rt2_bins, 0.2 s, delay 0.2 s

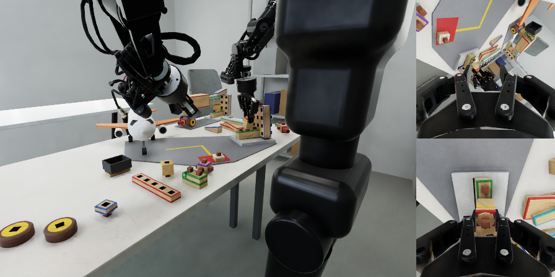R 332 -217 97, -1 -19 -98, 84 -53 9, 31. L 319 134 193, 37 -80 -47, 79 0 61, 50. Camera -131 587 296, 62 -73 -29, -77 -64 0

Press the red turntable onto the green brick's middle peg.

0 125 128 127 127 131 127 255 128 128 128 128 128 128 106
